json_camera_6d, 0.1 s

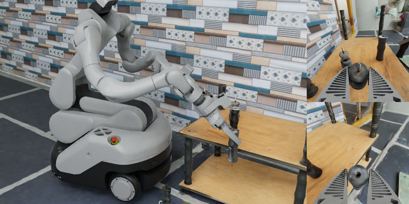R 364 157 1551, 69 67 27, 0 37 -93, 63. L 294 -20 1893, 79 58 -21, -49 38 -79, 57. Base. Camera 1118, 0 -94 -34
{"right": {"position": [0.364, 0.157, 1.551], "rotation": [0.721, -0.643, -0.258, -0.002, 0.371, -0.929], "gripper": 0.063}, "left": {"position": [0.294, -0.020, 1.893], "rotation": [0.378, -0.720, -0.582, -0.489, 0.378, -0.786], "gripper": 0.057}, "base": [0.000, 0.000, 0.000]}

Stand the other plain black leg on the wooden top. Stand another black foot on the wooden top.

{"right": {"position": [0.374, 0.140, 1.545], "rotation": [0.718, -0.651, -0.246, 0.009, 0.362, -0.932], "gripper": 0.022}, "left": {"position": [0.319, -0.014, 1.877], "rotation": [0.409, -0.705, -0.579, -0.492, 0.364, -0.791], "gripper": 0.017}, "base": [0.000, 0.000, 0.000]}
